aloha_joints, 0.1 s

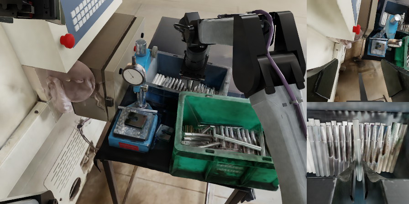R joints 18 152 123 -41 12 29, 530 -61 69, 38 -9 -92, -23 -97 0, 11. L joints 17 59 74 -52 14 9, 275 257 427, 82 -1 -58, 1 -100 2, 87. Camera -78 37 617, 68 3 -73, 8 -100 3
[0.290, 1.026, 1.292, -0.900, 0.241, 0.150, 1.00, 0.312, 2.649, 2.142, -0.715, 0.203, 0.506, 0.13]

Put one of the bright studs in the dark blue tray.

[0.290, 1.026, 1.292, -0.900, 0.241, 0.150, 1.00, 0.312, 2.681, 2.137, -0.685, 0.233, 0.526, 0.00]
